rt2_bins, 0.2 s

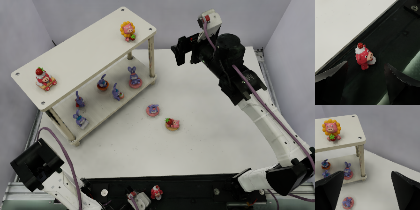R 385 -84 420, 86 50 -8, 50 -87 1, 82. L -30 42 77, 65 -71 -29, -74 -68 1, 64. Camera -165 9 952, 51 0 -86, -1 -100 0

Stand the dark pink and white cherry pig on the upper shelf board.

0 128 128 128 128 128 128 0 128 128 128 128 128 128 58
